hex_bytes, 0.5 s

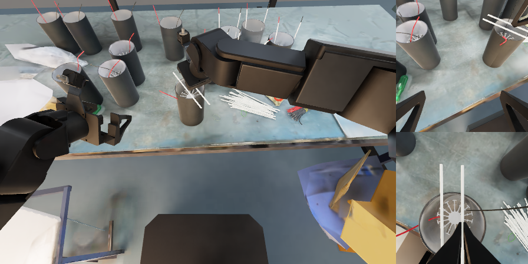R -13 383 387, -21 92 34, 85 0 52, 2. L -218 352 254, 29 61 74, 94 -1 -35, 99. Base. Camera 547, 0 87 50, 100 1 0

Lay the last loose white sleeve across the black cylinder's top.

7DE7FD8297E17F1803D3D80580080080080080000C800800800
